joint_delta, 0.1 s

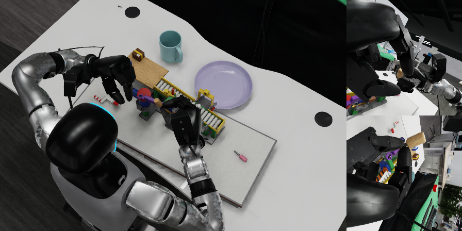R joints -21 -43 33 -29 41 25 -23, 270 10 256, -8 99 -9, 98 9 19, 1, tips -8 81 127, -5 92 125, -48 45 62. L joints -73 78 -100 11 -16 -73 34, 218 92 299, -21 -76 -61, -22 65 -73, 25, tips 5 -72 131, 7 -101 130, -40 -46 63. Camera -286 -384 1383, 42 27 -86, 55 -84 0

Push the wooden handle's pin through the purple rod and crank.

R500500500500500500500499i500501500 L518483452488405507502503t500499500i500501500
